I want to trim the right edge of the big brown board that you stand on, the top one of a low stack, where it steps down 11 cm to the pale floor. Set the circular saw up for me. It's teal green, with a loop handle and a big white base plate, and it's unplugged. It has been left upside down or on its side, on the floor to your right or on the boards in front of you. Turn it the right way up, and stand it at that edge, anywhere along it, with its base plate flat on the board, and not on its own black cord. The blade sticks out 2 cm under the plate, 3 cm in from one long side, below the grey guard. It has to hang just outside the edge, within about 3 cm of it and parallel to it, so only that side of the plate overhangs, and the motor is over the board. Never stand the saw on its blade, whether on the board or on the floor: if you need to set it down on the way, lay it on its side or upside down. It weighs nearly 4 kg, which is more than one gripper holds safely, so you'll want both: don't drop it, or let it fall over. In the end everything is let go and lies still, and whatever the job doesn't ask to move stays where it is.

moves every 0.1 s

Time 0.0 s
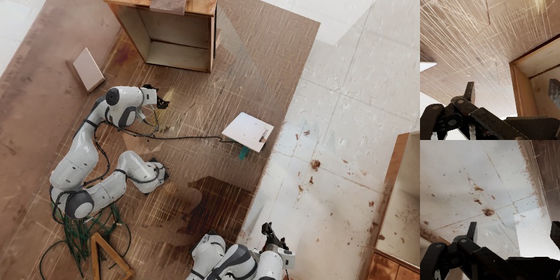C580 R584779190535588532434499575088e461732104 L439775357537586534435499576087e360727229

R503498504499501502500 L505502499500501502500
R505495509498501503500 L509505498500502503500
R511492521495502507500 L519510497500504507500
R513490530494503509500 L525513496500505509500
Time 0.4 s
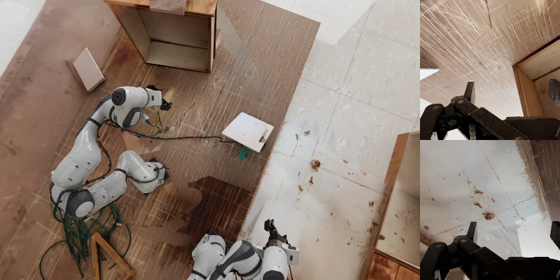C580 R585777194532590529435498576088e465727107 L442777356534588532437496578087e361726231

R511492523496502507500 L520509498500503507500
R509495523497501507488 L517507499501502505488
R505498524497501508488 L516508497502504506488
R509498536495501510490 L524513494502505509490
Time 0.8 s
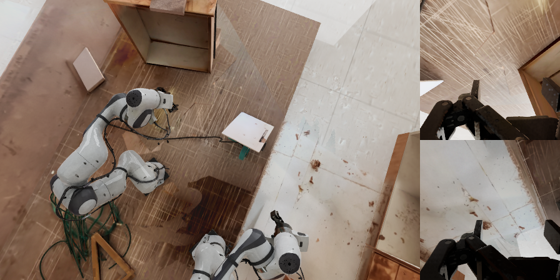C580 R590775206521595522438495578076e480714118 L452782354526591531444488582076e366721235

R512501539496501510491 L524512496502504508491
R508503535497500510491 L520509496502503507491
R504504534497500510494 L518507495502503506492
R502502522498500506500 L512505497501502504500
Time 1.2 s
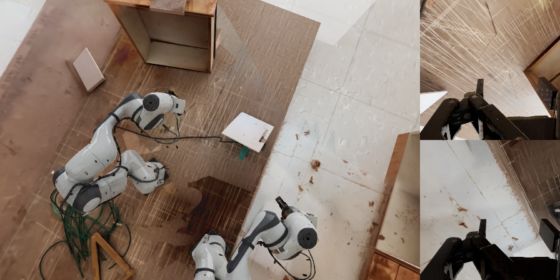C580 R593777220508598517439491579067e496707131 L460786352518593533450480584067e372717239

R503504522499500506492 L512505498502502504492
R500507525499500507491 L513505496502503505491
R502510536498499510493 L519508493503504506494
R505507526498499506500 L513506497502502504500
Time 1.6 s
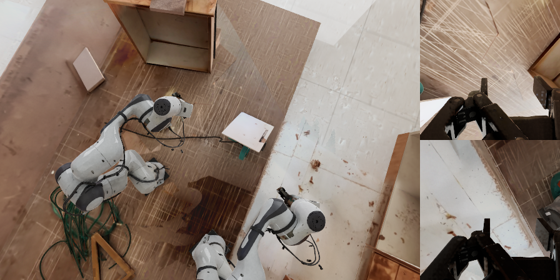C580 R594781232498599515440487579058e506705140 L466789350514593534456475586058e376714241

R502506521500500506492 L510504498502502503492
R496507523500500507492 L512504495502503504492
R497513534499499510494 L519508492503504506492
R503510525499499507500 L513506496502502504500
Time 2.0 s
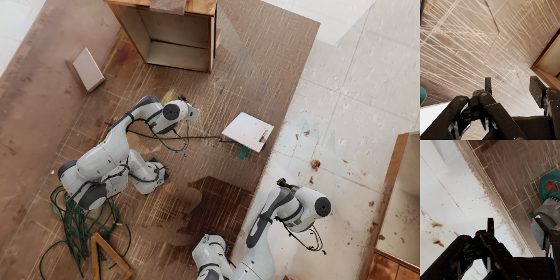C580 R593785242488598514441481578050e515705149 L472791348510593537461469587050e379713243

R500507521500500507495 L511503497503502503495
R495507523500500508495 L512503495503504503495
R495515534500499511495 L518507491504505504494
R501513525499499507500 L513506495502502503500
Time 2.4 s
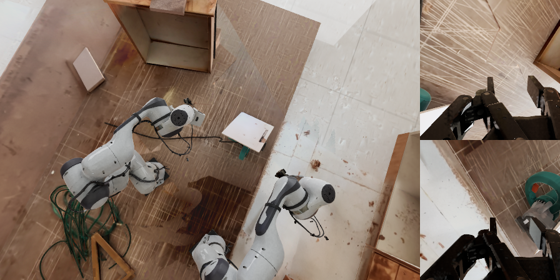C580 R592790252476596514443475578045e524708158 L477793346507591540468464588045e383711244

R499508520500499507500 L511504495503502503500
R493506523501499509500 L514504493504504504500
R493515533501499512500 L519507489504505504500
R500515523500500508500 L513506494502502502500
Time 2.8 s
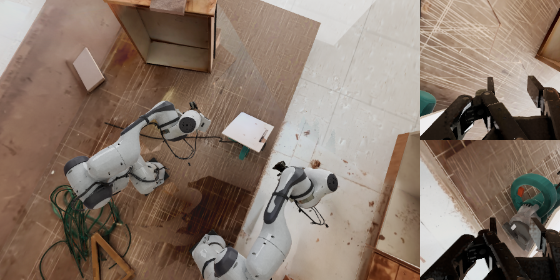C580 R590796262464592514446467577045e533712166 L483795342505590544474459587045e386710245

R497509520501500508500 L511504495503502502500
R492505523501500511500 L515503492505504504500
R493514530501499513500 L520507488505505504500
R497520533502500514500 L521508487505505504500
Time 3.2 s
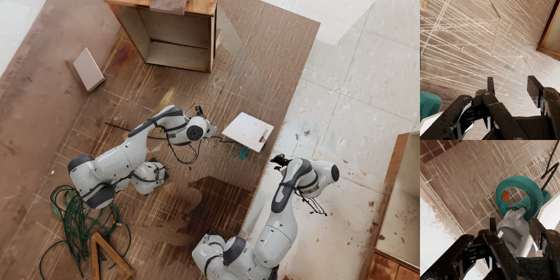C580 R587801272450585515452458577045e542719174 L489797339504587548482453586045e390709246

R494515531503500515500 L521506488505506504500
R494507523502500512500 L518505488505505503500
R496511525502500513500 L520506487505505503500
R495512528503501517500 L522507485506507503500
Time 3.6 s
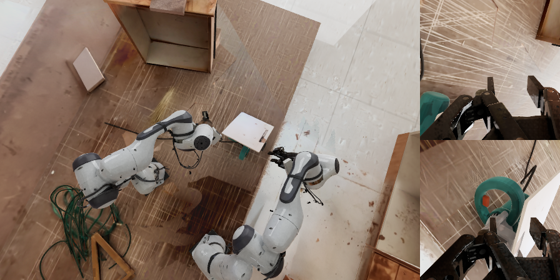C580 R584806283435573518461447575045e552730183 L497800333504584554492446584045e394708247

R497514529504502520500 L527509478507508503500
R501516526504502519500 L526509478507507503500
R502511521504503518500 L523507479507507502500
R503508519504503518500 L524507478507508502500
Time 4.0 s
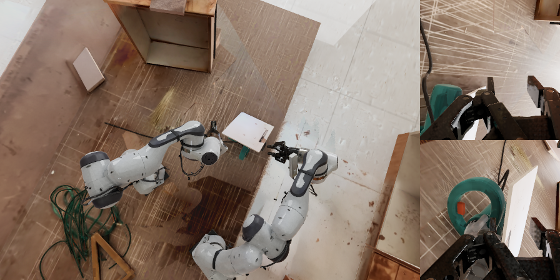C580 R583812292420555524478436574045e562746189 L507803325506579561503439579045e399708248

R508510515505504519500 L523508476507508502500
R511512511505504519500 L523508476506508502500
R513512507505504516500 L520507477506507501500
R511509504504503513500 L516506481505506500500
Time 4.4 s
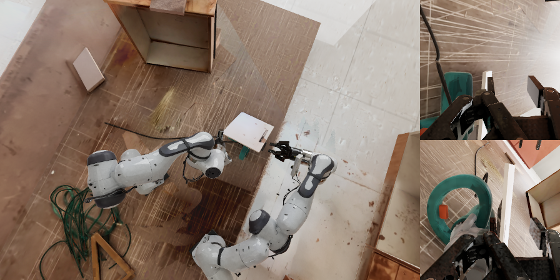C580 R588818297410528533502428569045e572767191 L517806314513573567515432572045e404707249

R509506503503503511500 L513505484504505500500
R505502502502502506500 L507503492502503500500
R505503500501502505500 L506502494502502500500
R504501500501501505500 L506502493502502500500
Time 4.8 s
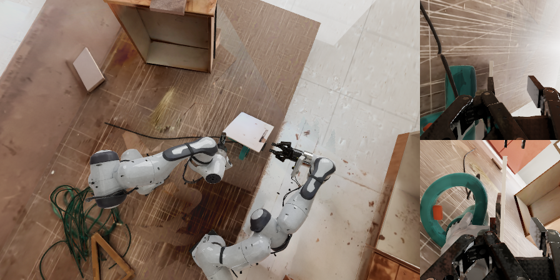C580 R590820297409519536512427568045e574776190 L520807310516571569518430569045e406707249

R506504499502502506500 L508503490502503500500
R506506499502502505500 L506502492
R505502499501501504500 L505501495502502500500
R503499500 L504501496
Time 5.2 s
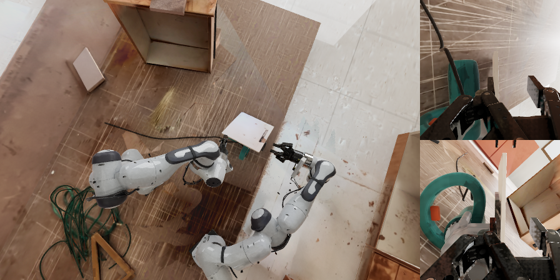C580 R592821297408512538517427566045e575781190 L522808307518569570521428566045e407707249

R503502500501501503500 L504502495
R503504500501502504500 L504502495501501501500
R504503499501501503500 L504502494
R503501500 L502501497
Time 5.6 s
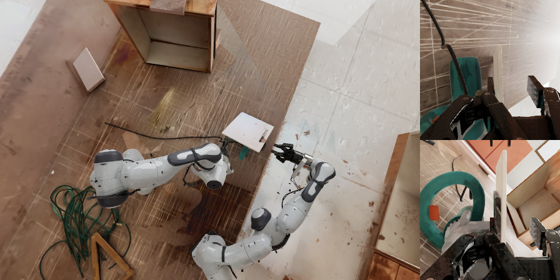C580 R593823296409509540521427565045e575785190 L523809305519569570522428565045e408707249

hold
hold
hold
hold
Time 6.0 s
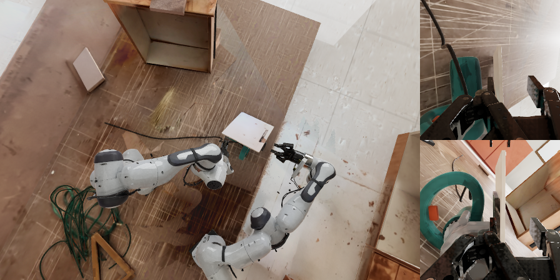C580 R593823297408508539521427565045e575787190 L523809305519569570522427565045e408707249

hold
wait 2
R496499499501499501500 L501503502501501499500
R492498499501498502500 L502506505
R483496498502496503500 L503515510
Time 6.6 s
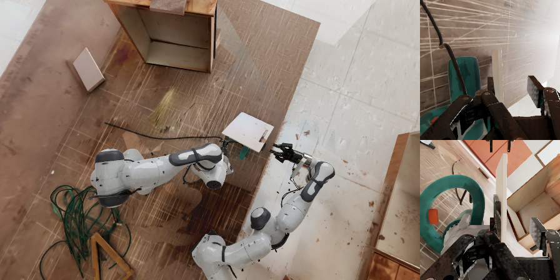C580 R592822296408507538521427565045e575787190 L524810306520568571522426564045e409707250

R477494498502495504500 L505520514
R473495500502495504500 L507521517500500499500
R475496502502496503500 L507519516
R486498502 L504510510
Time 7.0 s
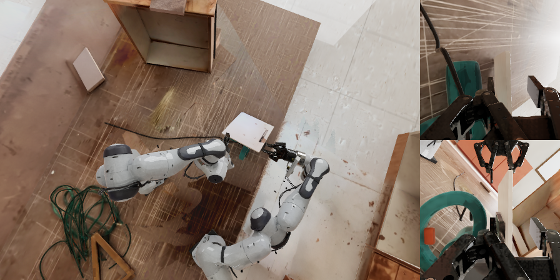C580 R581821296405501531520426564045e574781191 L526819313520568571522427564045e417708256

R489499504 L504509508
R489499504 L504507509
R486500504 L503510511
R488500504 L503509509
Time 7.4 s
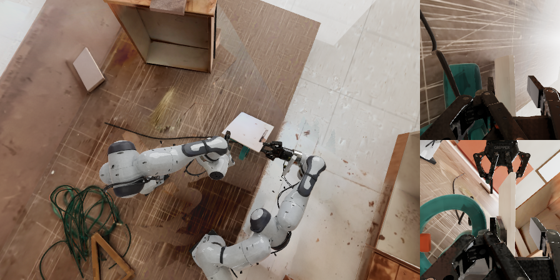C580 R576820298405501531520426564045e573776191 L527822316520568571522427564045e421708258

R492499503 L503505506
R493499503 L502505504
R493500503 L502505505
R494500503 L502504504
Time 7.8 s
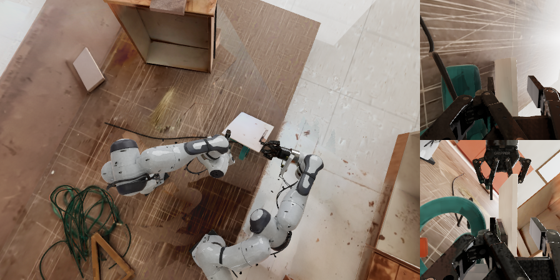C580 R573820299405501531520426564045e573773191 L527824318520568571522426564045e423709261

R495500502 L502504504
R495499502 L501505504
R497499502500500500460 L501503503500500499460
R499500501500500500460 L501500501500500499460
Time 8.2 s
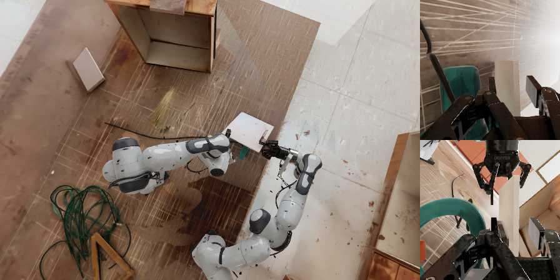C580 R571820299405501531520426564037e572771191 L528826320520567571521426564037e425709262

R501500501500500500460 L501499500500500500460
R501500500500501500467 L500500499500500500468
R501500500500500500477 L500500499500500500477
R501500500500500500486 L499500499500500500486
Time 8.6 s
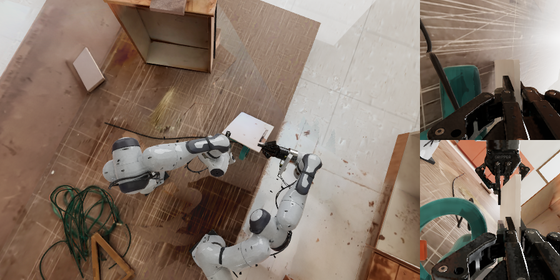C580 R571821299405501531520426565007e572771191 L528826320520567571521426564008e425709262

R501498501501500500493 L499499500500500500492
R501498501501501500492 L499499500500500500492
R501498501501501500492 L499499500500500500492
R501498501
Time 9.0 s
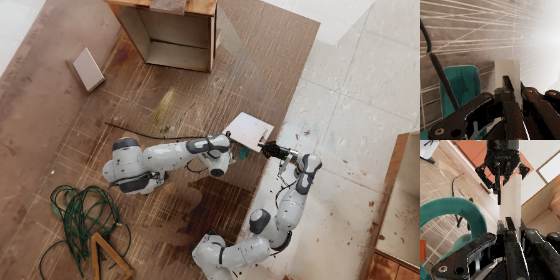C580 R571821299405501531520426564007e572771191 L528826320520567571521426564008e425709262

R501498501
R501498501
hold
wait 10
R500497500499500501492 L499498501
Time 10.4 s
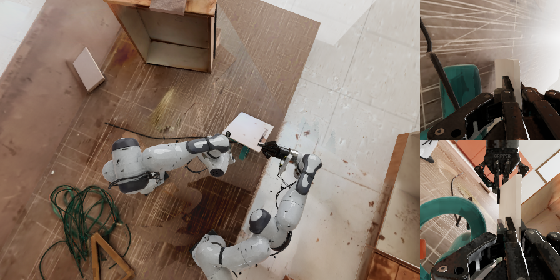C580 R571821299405501531520426564007e572771191 L528826319520568571521426564008e425709262

R500495500 L499496501499500501492
R500491500497499503492 L499491501497500503492
R500487499495499504492 L499486501496500503492
R500482499495499505492 L500482501495500504492
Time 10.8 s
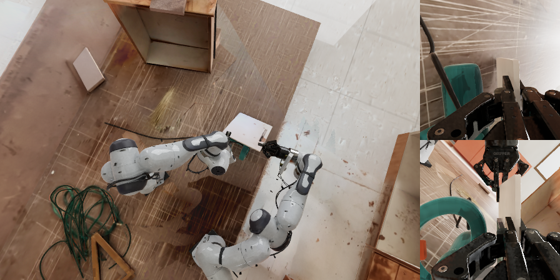C580 R571819300405500532523430568007e572771191 L528823319518572567524431568008e422708260

R500480498495499505492 L500481501495500504492
R500478498494499505492 L500479502494500505492
R500477497494499506492 L501478502494500504492
R500476497495499506492 L501476502495499504492
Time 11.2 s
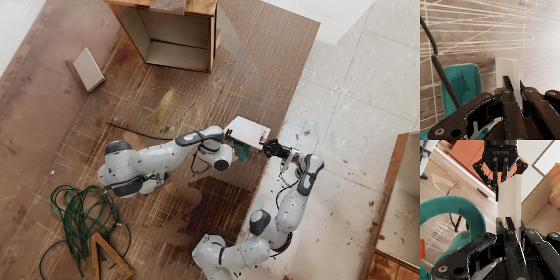C580 R571813300405498532527438574007e572768191 L527817319514579560528439574008e419708258

R500476496495499506492 L501475502495499505492
R500476497495499505492 L501474503496500505492
R500475498496499505492 L501473504495500504492
R500475498496499505492 L501473504496500503492
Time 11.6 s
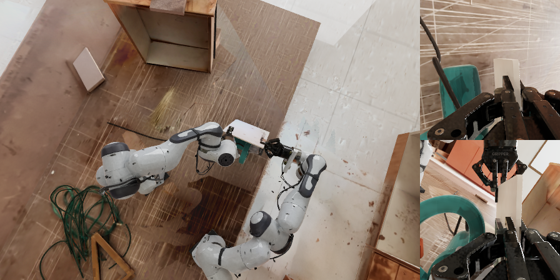C580 R571806300406495532530446579007e572765190 L527809318509585553531447579008e416707257

R500476497495499506492 L501474503496500504492
R501478497496499505492 L502476503497500504492
R501479497497499504492 L502477503497500503492
R500483498498499503492 L501482504
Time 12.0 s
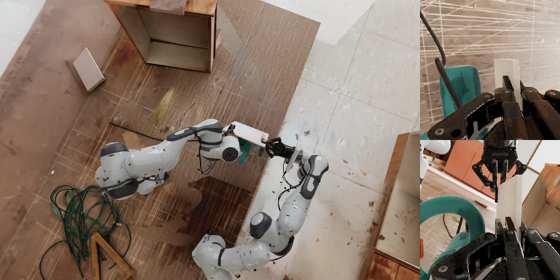C580 R572800300406493533532453582007e572763189 L527803318505588547533454582008e415707257

R499487498499499503492 L501486504499500501492
R499491498 L501490504
R500493497 L501491504
R501493498 L502492504
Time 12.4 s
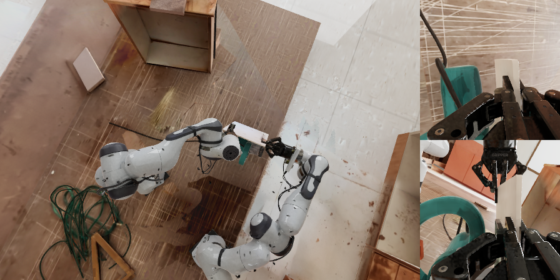C580 R571799300406492533532454583007e572762189 L527802318504589546533455583008e415707256

R501493498 L502492504
R501493498 L502492504
R500493498 L502492504
R500495498 L501494504
R499499498 L500497503
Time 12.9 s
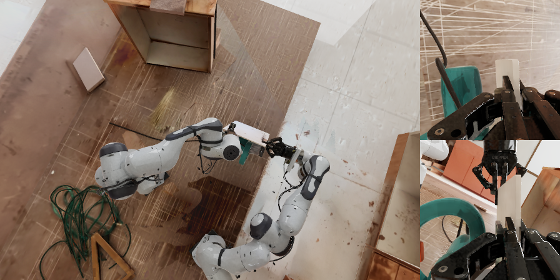C580 R572797300406491532533454582008e572762188 L527800318504588547533455583008e415707257

L500498502
L500498502
L500498501
L500499501
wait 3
R500500498 L500500499
R500500497 L499500497
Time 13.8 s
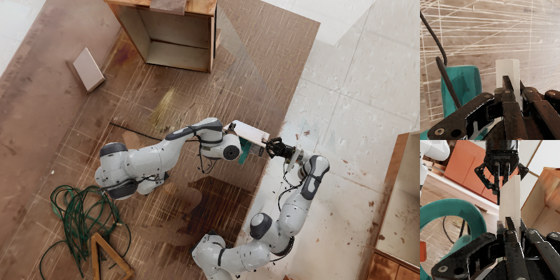C580 R571798300406491532532454583007e572762188 L527800319504588547533454582008e415707257

R499499493 L499499493
R499499490 L498499490
R498499486499500500492 L497499486499500500492
R497499484 L496500484
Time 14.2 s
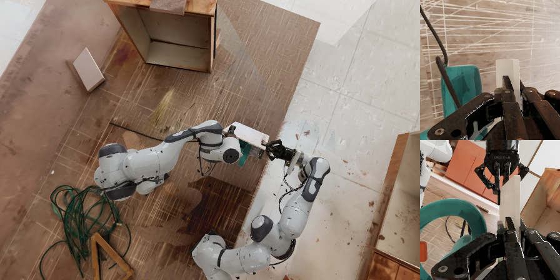C580 R571797295406491532532454583007e572758186 L527799315504588547533454583008e413707255

R496498481498500500492 L495499480498499501492
R496498479 L495499478
R496498477 L495499476498499501492
R496498477499500501492 L495499476
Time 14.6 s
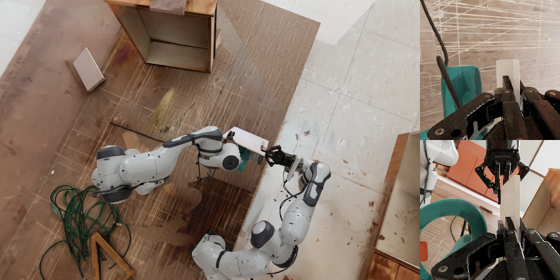C580 R570796287406492532532456584007e571750181 L526798306503589546533456584008e411707253

R496498478 L495500476498500500492
R496497478499500500492 L495500476
R497497477499500500492 L495500476498500500492
R496497477 L495500475498499501492
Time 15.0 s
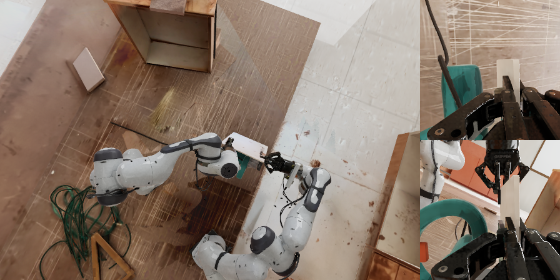C580 R568795278405492531532458585007e569743176 L524798297503590544532457584008e408707251

R496498477499499501492 L494500475497499501492
R496498477 L495500475
R496497477498500500492 L495500475
R496497476 L495499475499500500492
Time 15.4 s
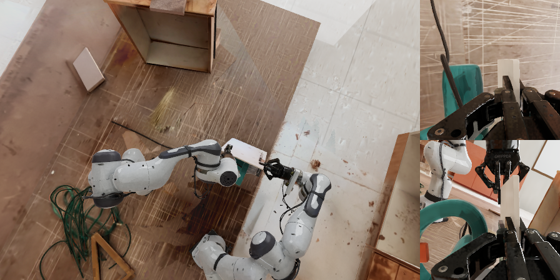C580 R567795269405493531531460586007e567738172 L522797287503590542532459585008e405707249

R496497476499500500492 L495500475498500500492
R496497477499499501492 L495500475497499501492
R497498477 L495500475
R497497476 L495500474
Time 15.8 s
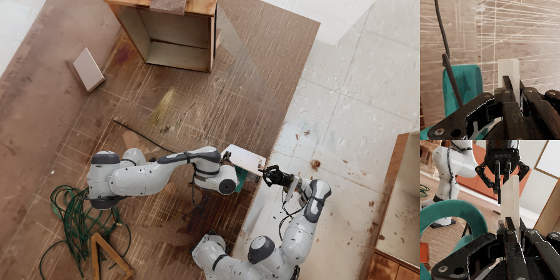C580 R565794261405493530531461587007e565734169 L521797279502591541531461587008e403707248

R496496476499500500492 L495499475498500500492
R496496476 L495500475
R496497477499499501492 L495500475497500501492
R497497477 L495500474
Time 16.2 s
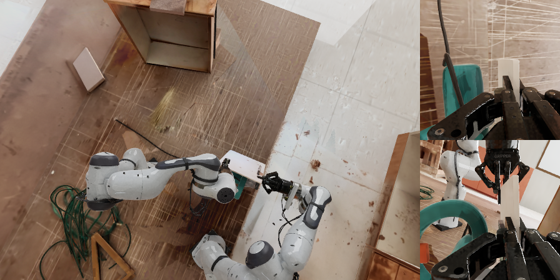C580 R564793251405493530530463588007e562728164 L519796268502592539531463587008e401708246

R497497476499499501492 L495500474497499501492
R497496475 L495500474
R496496475499500500492 L495499474
R496497476499499501492 L495499474498499501492
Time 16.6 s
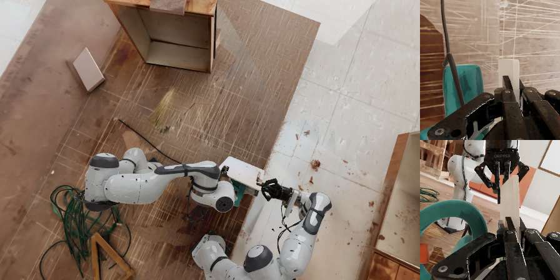C580 R562793242405493530530465589007e559725161 L518796259501593537531464588008e400708246

R496497476 L495500475
R497497476499499501492 L496500475497499501492
R497496475 L496500474
R497496474499499500492 L496500473
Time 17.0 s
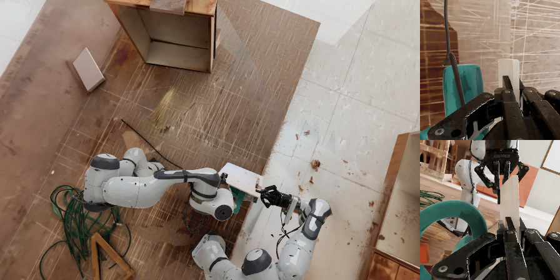C580 R561792234405493529530467589007e557722159 L516796251501593536530466589008e400708245

R496497474 L495499474498499501492
R496497475499499500492 L495500474497499501492
R496498475499500501492 L495501474497499501492
R497498474499499501492 L496501474497499501492
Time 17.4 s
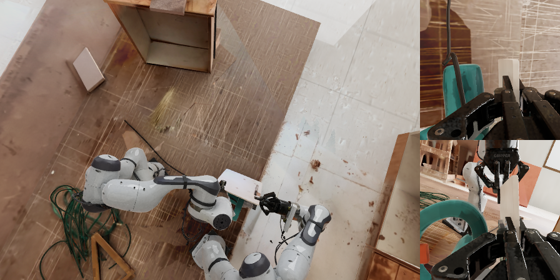C580 R559792224404494529529468590007e554719155 L514795240500594534530467590008e400708244

R497499474 L496502474
R497500475499499501492 L496503474
R496500475 L495504474497499501492
R496501474499499500492 L495504473497499501492
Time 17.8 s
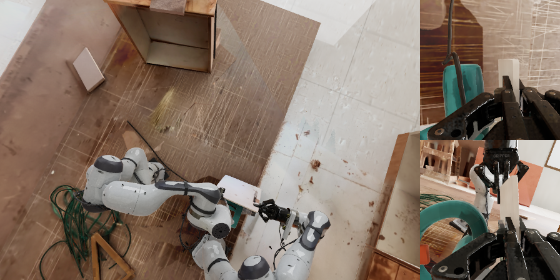C580 R558793215404494529529470591007e552717153 L513796231500595532529469590008e401708244

R496500474 L495503473497499501492
R496500474499499500492 L496503473
R496500475 L495503474497499501492
R497500478499499501492 L496503476497499501492
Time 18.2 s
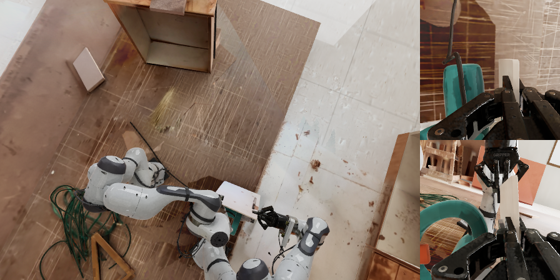C580 R557794206404495529529472592007e550716151 L511798222500595531529470591008e403708244

R498499484 L497502483497499501492
R498498486 L498501485
R498498487 L497501486
R498498486 L497501485
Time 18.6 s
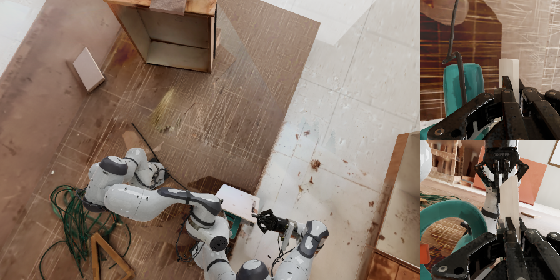C580 R556794202404495529529472592007e549715150 L511798217499595530529471591008e404708244

R499498489500498501492 L498501488
R499497491 L498501490
R499497490 L498501489
R498498489 L498501488497500501492
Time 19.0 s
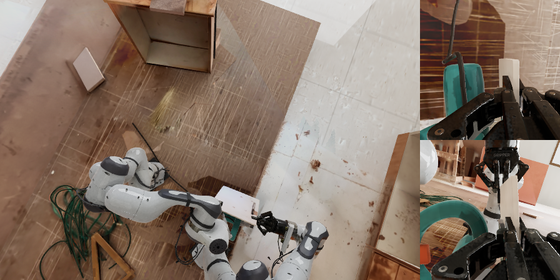C580 R556794199404495528528473592007e549715149 L510798215499595530528471592008e405708244

R499498490 L498501489
R499497491 L498500491
R499497494 L499500493
R500497494 L499500494
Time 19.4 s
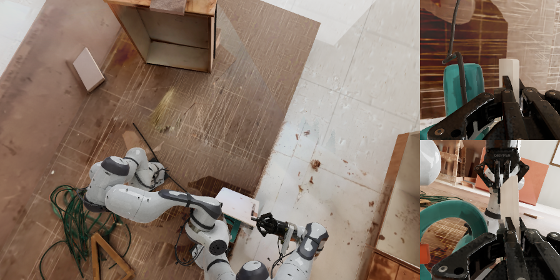C580 R555794198404495528528473592007e548715149 L510798214499596529529472592008e405708244

R500497495 L499500494
R500497495 L499500494
R500497495 L499500494
R500497496 L499500495
R500498497 L499501497
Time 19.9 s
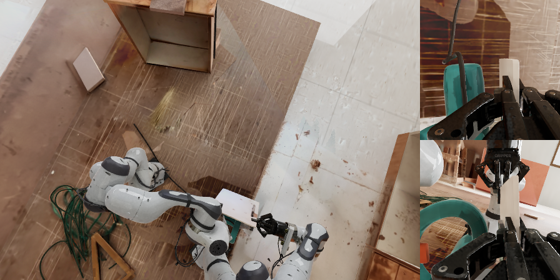C580 R555794197404495527528473592007e548715149 L510798212499596528529474592008e405708244

hold
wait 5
R500500499 L500503500
R500502498 L500505499
R500504497 L500506497
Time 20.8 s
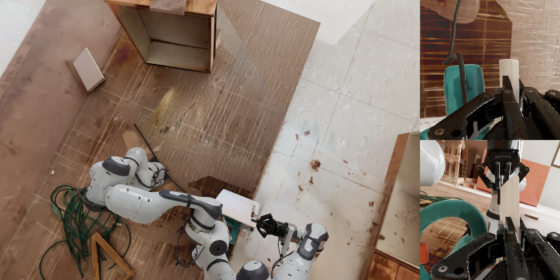C580 R555794196404494527527473592007e549715149 L510799212499596527529474592008e406708244

R500506496499500499492 L500508496500499499492
R500506496 L500509496
R500507496 L500509497
R500507496 L500508497
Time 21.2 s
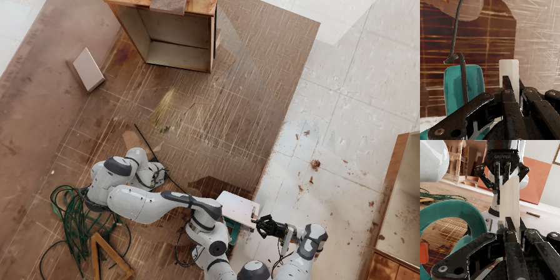C580 R556797195404496527527473592007e550716149 L510802210499596527528474593008e407708244

R500507497 L500508498
R501506498 L501508499501499499492
R501504500 L501506501
R501503501 L501505502500500499492
